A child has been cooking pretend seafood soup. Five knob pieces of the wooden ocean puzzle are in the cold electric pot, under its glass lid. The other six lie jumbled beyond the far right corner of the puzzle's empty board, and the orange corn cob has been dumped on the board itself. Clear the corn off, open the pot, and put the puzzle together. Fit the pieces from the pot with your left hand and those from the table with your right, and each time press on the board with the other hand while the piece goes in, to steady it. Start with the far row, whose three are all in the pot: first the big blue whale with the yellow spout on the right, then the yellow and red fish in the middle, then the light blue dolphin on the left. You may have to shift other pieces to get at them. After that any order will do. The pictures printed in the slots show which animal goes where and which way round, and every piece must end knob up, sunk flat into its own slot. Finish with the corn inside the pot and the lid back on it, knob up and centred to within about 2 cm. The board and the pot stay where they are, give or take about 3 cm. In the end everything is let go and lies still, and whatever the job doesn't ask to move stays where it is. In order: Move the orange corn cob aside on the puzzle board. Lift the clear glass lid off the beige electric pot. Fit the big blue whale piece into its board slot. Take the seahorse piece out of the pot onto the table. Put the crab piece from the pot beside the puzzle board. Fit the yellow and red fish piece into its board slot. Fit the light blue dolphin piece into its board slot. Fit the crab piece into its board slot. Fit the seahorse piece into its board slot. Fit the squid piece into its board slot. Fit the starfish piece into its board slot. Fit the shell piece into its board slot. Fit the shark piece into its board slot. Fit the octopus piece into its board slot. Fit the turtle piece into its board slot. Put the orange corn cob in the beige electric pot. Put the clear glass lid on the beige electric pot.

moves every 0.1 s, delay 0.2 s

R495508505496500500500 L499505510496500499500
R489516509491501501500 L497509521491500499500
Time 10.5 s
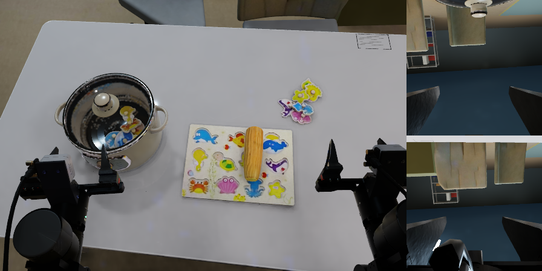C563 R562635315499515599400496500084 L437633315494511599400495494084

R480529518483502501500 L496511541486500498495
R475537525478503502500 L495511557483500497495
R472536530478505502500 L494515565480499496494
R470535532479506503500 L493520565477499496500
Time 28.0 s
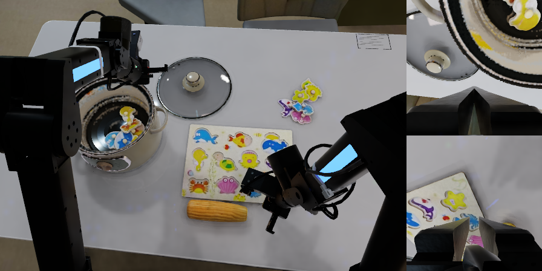C563 R535701308486596523451513414010 L451671380512590542401510506000

R510515507504502498500 L467534447462503497500
R504511506503500499500 L467545452461504497500
R501509505 L476544463469504497500
R500509503 L484537471477503498500
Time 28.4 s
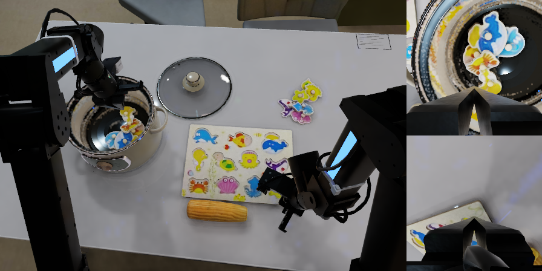C563 R544708310491596528445518419000 L436683360516598492401516501000

R500507501501500499500 L494522485489502499500
R501506499500500499500 L498514492495501499500
R502506496498500499500 L499504497
R503506493496500499500 L500501497
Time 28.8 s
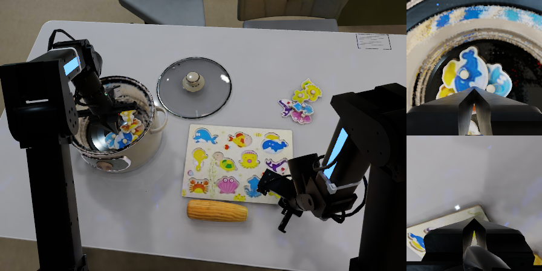C563 R544710311491595529445520419000 L432694353517595474402517500000

R503506492496500498500 L500498497
R503507491496500498500 L500498497
R503506492496500498500 L500498498
R503506492496500498500 L500498498
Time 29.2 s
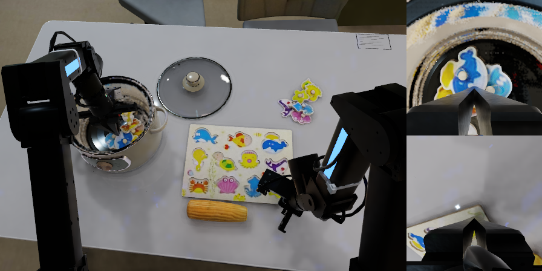C563 R544710311490595529445519419000 L432695353517595474402518500000

R503506492496500498500 L500498498
R503506492496500498500 L500498498
R503506492496500498500 L500499499
R503506492496500498500 L501499499
R503506492496500498500
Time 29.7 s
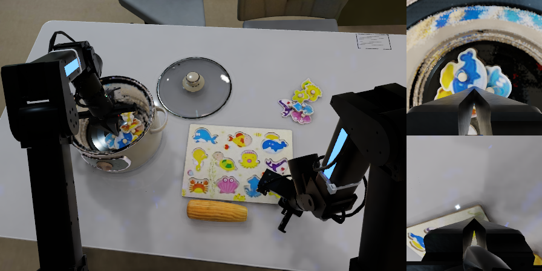C563 R544710311490595529445519419000 L432695353517595473402518500000

R503506492496500498500
R503506492496500498500
R503506492496500498500
R503506492496500498500
R503506492496500498500
R503506492496500498500
R503506492496500498500
R503506492496500498500 L500502501
R503506492496500498500 L500507501
R503506492496500498500 L500510500
R503506492496500498500 L500512499
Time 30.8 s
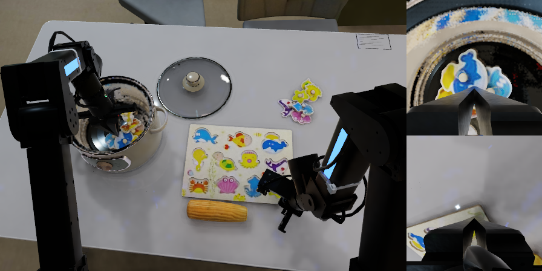C563 R544710311490595529445519419000 L432695353517595473402518500000

R503506492496500498500 L500511499
R503506492496500498500 L500510500
R503506492496500498500 L501509500
R503506492496500498500 L501508500
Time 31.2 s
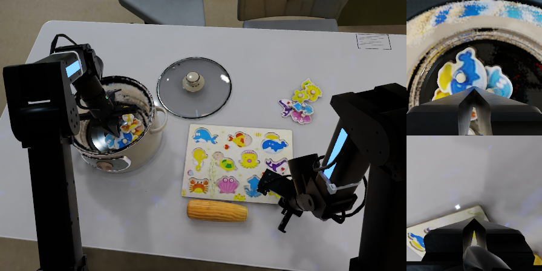C563 R544710311490595529445519419000 L432697353517595473402518500000

R503506492496500498500 L500508500
R503506492496500498500 L500508499
R503506492496500498500 L498509500501500502500
R503506492496500498500 L497509501502500504500
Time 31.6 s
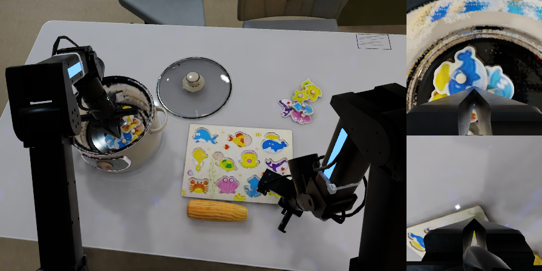C563 R544710311490595529445519419000 L432699353517595473402518500000

R503506492496500498500 L493509502504501509500
R503506492496500498500 L490509503506501513500
R503506492496500498500 L486509506508502517500
R503506492496500498500 L481508509510501519500
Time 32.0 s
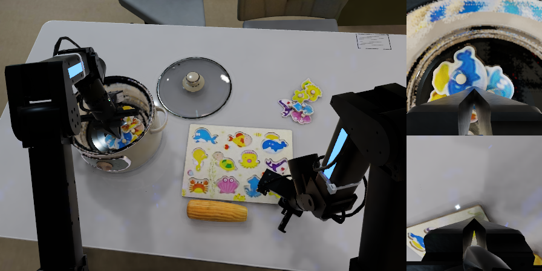C563 R544710311490595529445519419000 L432699353514596476401514501000

R503506492496500498500 L476509514511501522500
R503506492496500498500 L476508516512501522500
R503506492496500498500 L482505513509500516500
R503506492496500498500 L483505512508500514500
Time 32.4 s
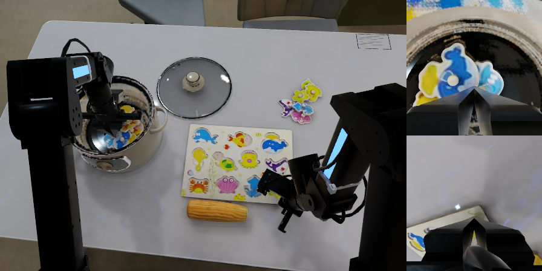C563 R544710311490595529445519419000 L427699355490599487401491505000

R503506492496500498500 L485505509507500513500
R503506492496500498500 L486504508507500512500
R503506492496500498500 L487505507506499511500
R503506492496500498500 L486506507506499511500
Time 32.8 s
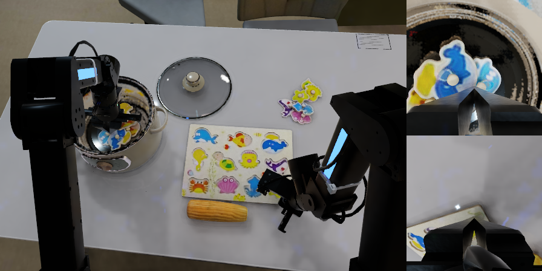C563 R544710311490595529445519419000 L424699358477597495403477505000

R503506492496500498500 L487505506506500512500
R503506492496500498500 L488504506507500512500
R503506492496500498500 L490504505505499508500
R503506492496500498500 L493505503503498504500
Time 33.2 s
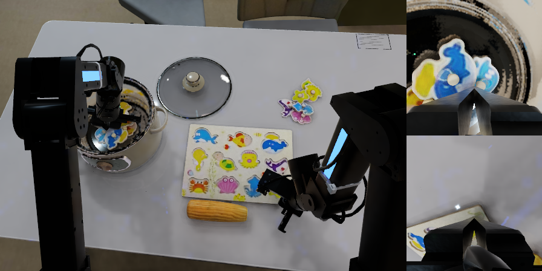C563 R544710311490595529445519419000 L421699360466594501406466505000

R503506492496500498500 L495506501
R503506492496500498500 L496507500
R503506492496500498500 L500500500500500500500
R503506492496500498500
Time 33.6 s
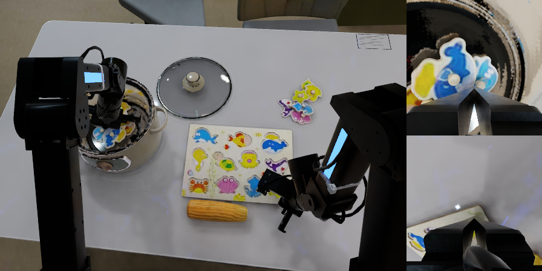C563 R544710311490595529445519419000 L420699361462592503408462504000

R503506492496500498500
R503506492496500498500
R503506492496500498500
R503506492496500498500
R503506492496500498500
R503506492496500498500
R503506492496500498500
R503506492496500498500
R503506492496500498500
R503506492496500498500
R502505496498500498500 L500499500
R501504499499500499500 L500497500
R500502503501500499500 L500492500
R499501505501500500500 L500487500
R499501506502500500500 L500485500498503499514
R499501506 L500487500497506498506
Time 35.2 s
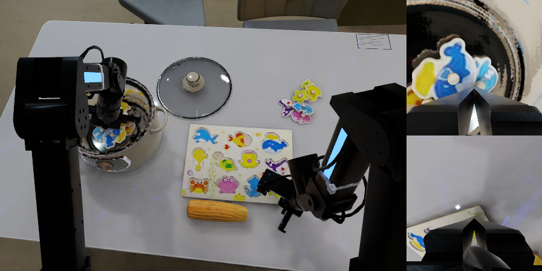C563 R544710311490595530445520419000 L420698360462593502407462504000

R500501504 L503490497490516492507
R500500500500500500500 L500500500500500500500
R500500500 L500500500500500500500
hold
